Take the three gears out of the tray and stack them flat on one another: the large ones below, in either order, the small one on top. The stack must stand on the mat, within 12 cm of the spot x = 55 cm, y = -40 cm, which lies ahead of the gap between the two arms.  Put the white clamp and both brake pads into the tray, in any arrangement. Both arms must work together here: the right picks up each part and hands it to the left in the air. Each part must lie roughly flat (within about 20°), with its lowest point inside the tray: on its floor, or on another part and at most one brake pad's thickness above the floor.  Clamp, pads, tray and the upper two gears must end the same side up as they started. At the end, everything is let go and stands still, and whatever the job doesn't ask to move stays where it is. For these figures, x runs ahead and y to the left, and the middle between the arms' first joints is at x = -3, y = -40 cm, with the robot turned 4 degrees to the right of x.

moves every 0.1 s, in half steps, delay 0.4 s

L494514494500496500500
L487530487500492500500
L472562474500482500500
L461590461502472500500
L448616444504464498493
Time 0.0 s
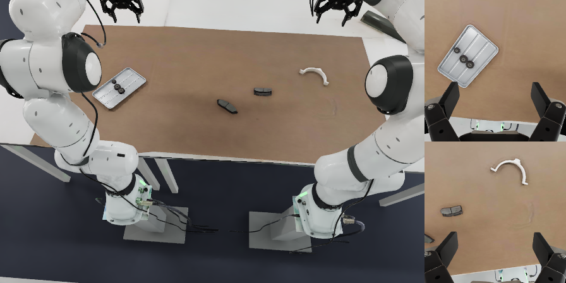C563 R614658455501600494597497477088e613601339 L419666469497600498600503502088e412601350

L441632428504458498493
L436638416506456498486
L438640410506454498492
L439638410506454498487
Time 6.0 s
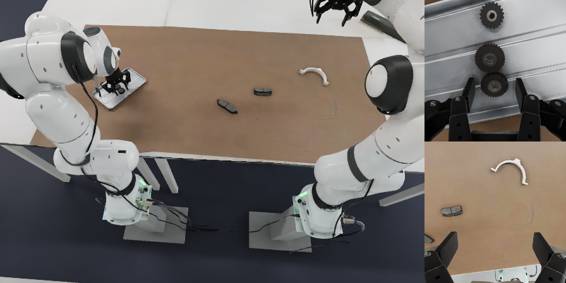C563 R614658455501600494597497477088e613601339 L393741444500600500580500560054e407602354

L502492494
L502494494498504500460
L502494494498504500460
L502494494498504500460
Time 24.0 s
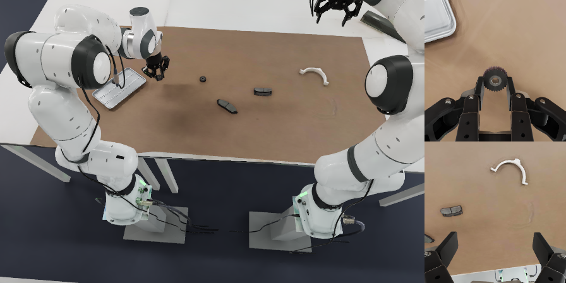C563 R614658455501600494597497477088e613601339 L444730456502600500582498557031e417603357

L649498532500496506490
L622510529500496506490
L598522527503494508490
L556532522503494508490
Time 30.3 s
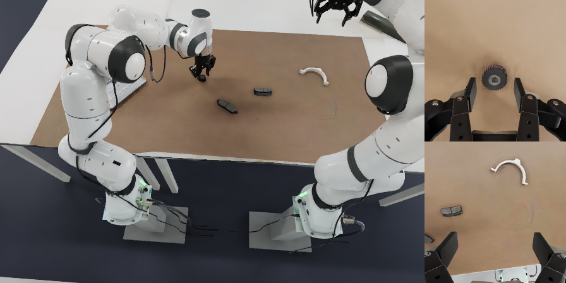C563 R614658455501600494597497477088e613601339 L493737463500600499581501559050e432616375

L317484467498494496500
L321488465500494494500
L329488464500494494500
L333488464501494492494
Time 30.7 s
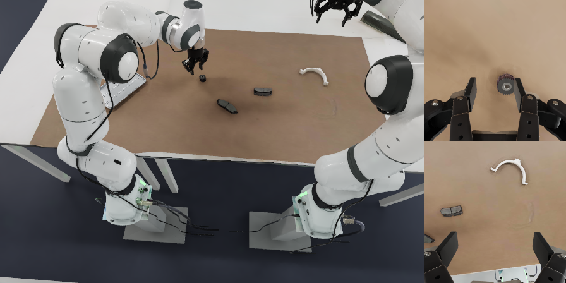C563 R614658455501600494597497477088e613601339 L481730465498600500578502562050e428612372

L337486465501494492494
L339488467503494492493
L339488469503494492500
L342488471503494492500
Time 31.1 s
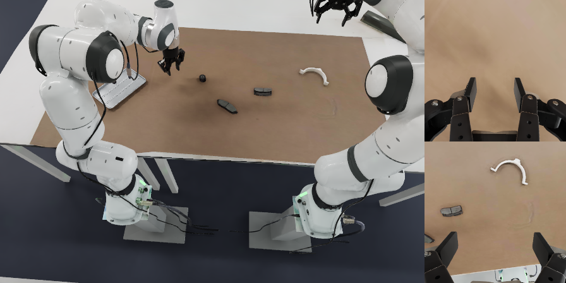C563 R614658455501600494597497477088e613601339 L456729464496600499575504566050e421608366

L344488471503496492500
L346488473503496492500
L348488475503494492500
L356488478505494492494
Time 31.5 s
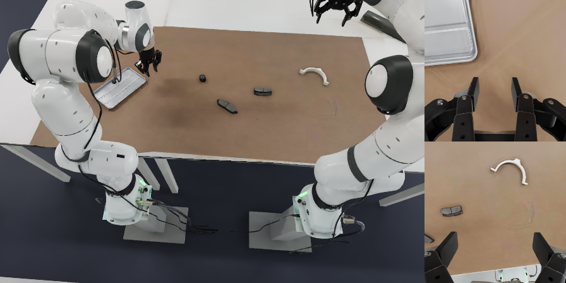C563 R614658455501600494597497477088e613601339 L427729462496600498572504570044e415605361

L362490480505494492494
L394508481505496492493
L421526486505498492500
L461538493506500494500
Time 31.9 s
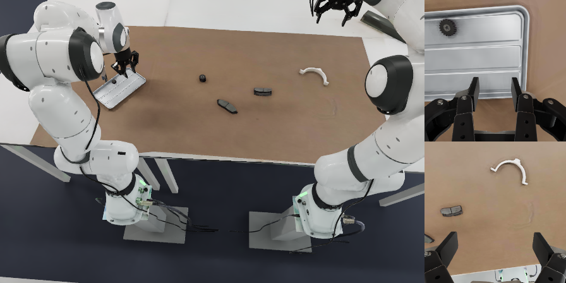C563 R614658455501600494597497477088e613601339 L401729460496600497569505573043e410604359

L486546497504502494500
L502538500504504494500
L506524502504504494500
L506510502506504494500
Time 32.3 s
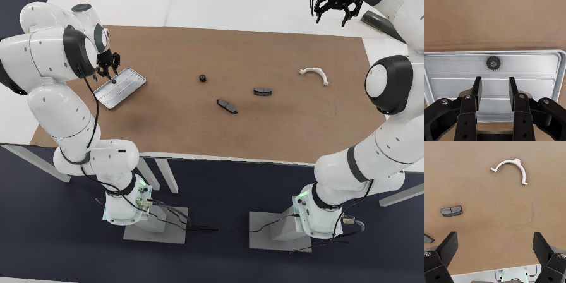C563 R614658455501600494597497477088e613601339 L383730458497600498566504575037e406604359

L506502502506504494500
L506498502506504494500
L506498500504502494500
L506498500504502494500
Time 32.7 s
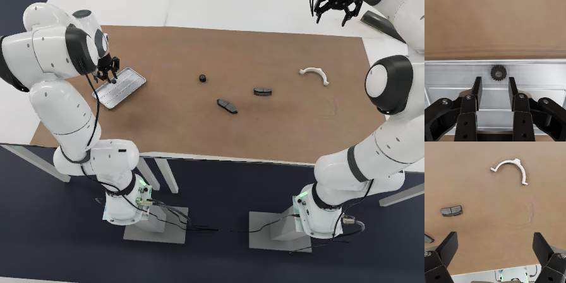C563 R614658455501600494597497477088e613601339 L381735457497600497566504575036e406605362

L506498500504502494500
L506498500504502494500
L506498500504502494500
L506498500504502494500
L506498500504502494500
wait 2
L500498496
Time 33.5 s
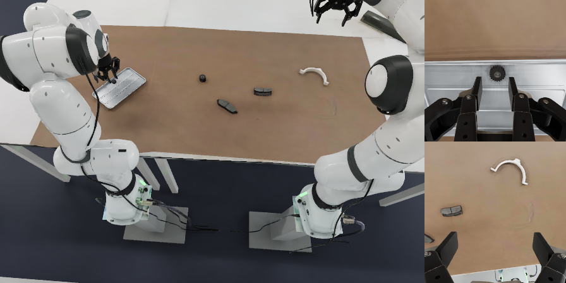C563 R614658455501600494597497477088e613601339 L382735458498600498566503575036e406605362

L500498496
L500498496
L502498496
L502498496
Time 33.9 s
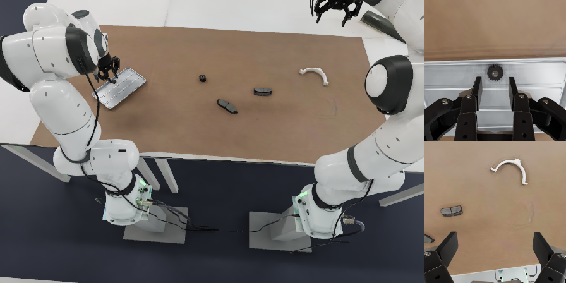C563 R614658455501600494597497477088e613601339 L382735458500600499566501575036e406605362

L502498496
L502498496
L502498496
L502498496
L502496496
L502496498
L502494498
L502494498
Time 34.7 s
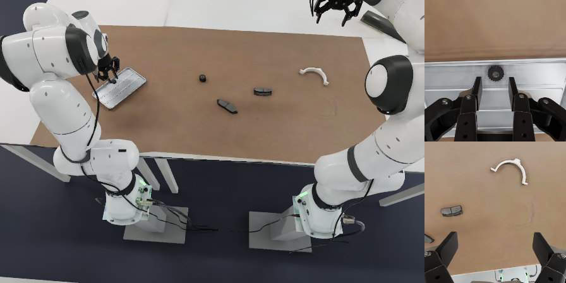C563 R614658455501600494597497477088e613601339 L382736458500600499566501575036e406605362

L502496498
L502496498
L502506500
L502516502
L502522502
L500526504
L500524506
L501520508
L499516508
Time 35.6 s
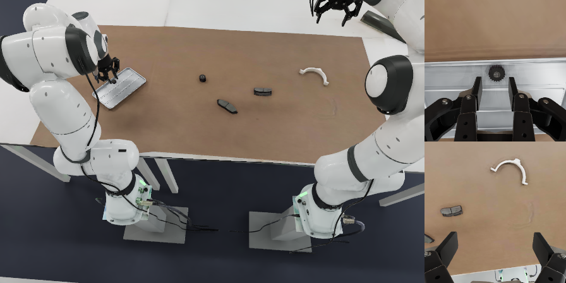C563 R614658455501600494597497477088e613601339 L382736457500600499566500575036e406605362

L499512508
L499512508
L499512508
L499512508
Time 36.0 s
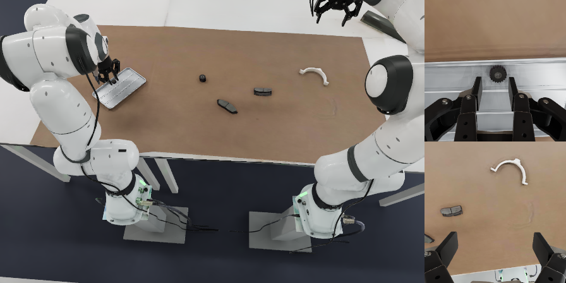C563 R614658455501600494597497477088e613601339 L382738457501600500566500575036e406605363

L499512508
L499512508
L501510508
L501508510500502502464
L501504510500500502464
L499500508500500500464
L498498506500500500479
L496498506500500500479
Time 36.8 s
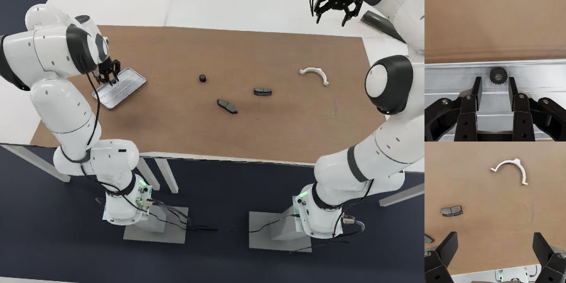C563 R614658455501600494597497477088e613601339 L382739457500600500567500575036e405606363

L496498506500500500479
L496498506
L496498506
L496498506
L496498506
R494510498500506500500 L498482506
R488518497500512500500 L498466506
R475540494498524500500 L516438503
R461558491498532502500 L534414498
R445582484496544504500 L584422494
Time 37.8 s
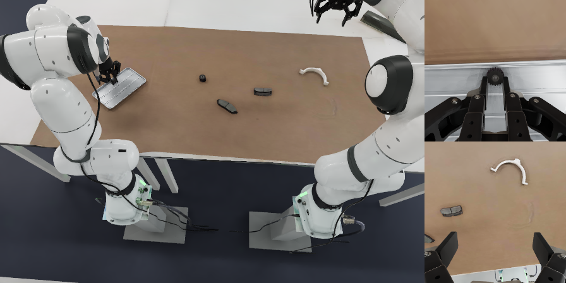C563 R614658455501600494597497477088e613601339 L382740457500600500567500574021e406606364

R432598481496554504500 L628438491
R424610475496562506495 L661462487
R420614472497566508495 L673482482496498504490
R420616470499568508492 L671492478496496506490
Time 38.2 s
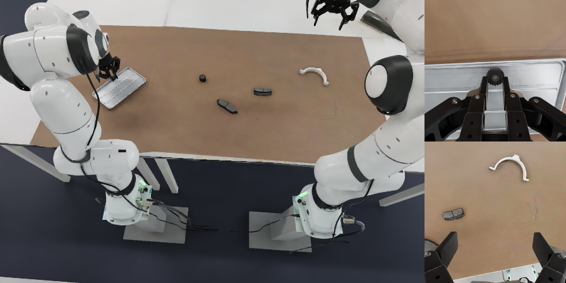C563 R612662455501600493594496467088e613601339 L384734460501600501567499574021e406605362

R422614467499570508500 L663492476496496506490
R423612465499570508494 L655492477496496506490
R421612463499570508500 L651490481496496506490
R423610465499570508495 L649490487497496508490
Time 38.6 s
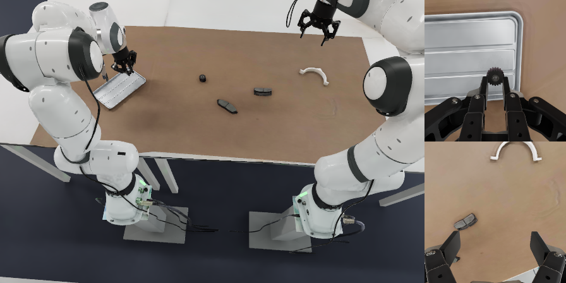C563 R602678453498600491580497441083e612601339 L407729462503600501568497573021e410604359

R423610465499570510500 L650492495497496508490
R424612467501572510495 L652494501497496508490
R424614469501572510500 L655498507497496508490
R424614471501570508494 L655502509499496508490
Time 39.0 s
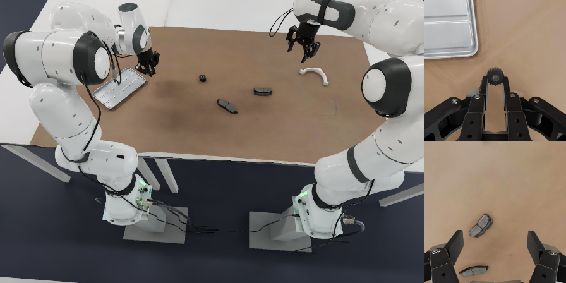C563 R592695450492599492556498417077e611601339 L434729461503600501568497573021e415604359

R426612473499568508500 L655502511499496508490
R438606478499556508494 L647502512499496508490
R451598483501544508500 L641500512499496508490
R469586488500530506500 L615510514499496508490
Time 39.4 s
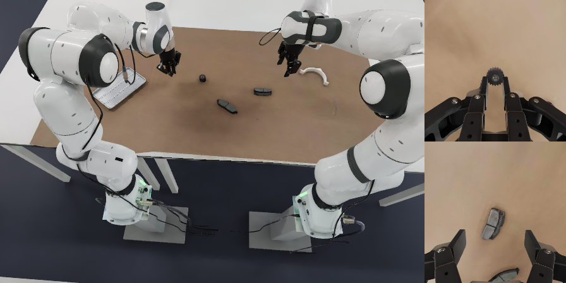C563 R582709447487599496528499404072e609601339 L455728460504600500568497573021e420605361

R481576493500518504500 L595518513499496508490
R488558495498512504500 L557528512499496508490
R490544497498508504500 L527532510499496510490
R490526497500506504500 L505522510499496510490
